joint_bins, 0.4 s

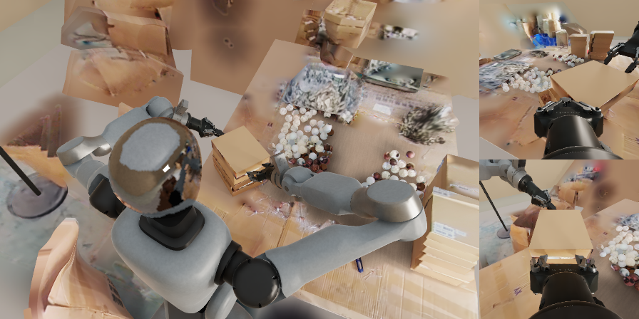R joints -133 -56 74 114 98 -3 3, 463 49 237, 34 70 -63, 90 -44 -1, 71. L joints 49 -24 -9 -90 -43 19 52, 550 247 236, 46 -73 -50, -85 -52 -2, 0. Camera -228 -316 1273, 53 33 -78, 53 -85 0

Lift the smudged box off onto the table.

133 139 121 137 120 128 124 175 149 134 117 109 119 130 113 0
